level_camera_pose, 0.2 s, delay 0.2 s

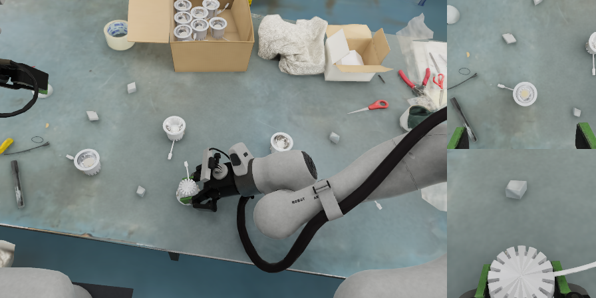R -45 821 332, -83 56 2, 3 1 100, 49. L -328 462 375, 4 89 46, 100 -1 -7, 85. Camera 848, 6 87 49, 100 -7 0
R489705333417556502503501600049 L418616344504589546600499493085

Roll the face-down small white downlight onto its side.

R489692333417556502503501600008
